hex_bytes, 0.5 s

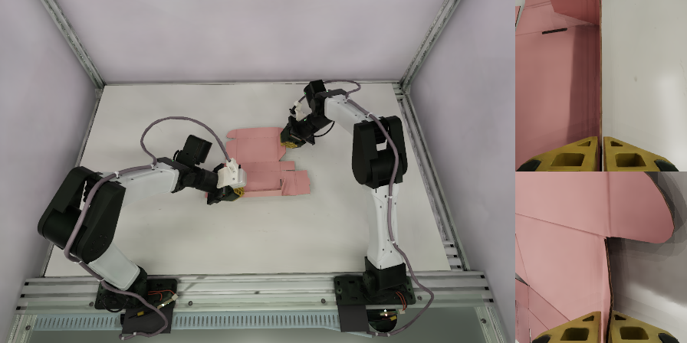R 83 816 562, -62 79 -2, 79 62 -1, 1. L -51 785 371, 78 63 0, 1 -1 -100, 2. Camera 852, 0 87 49, 100 0 0

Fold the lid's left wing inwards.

7D37C17D28AE9436E4FFF7747FF8957F674680EFFF
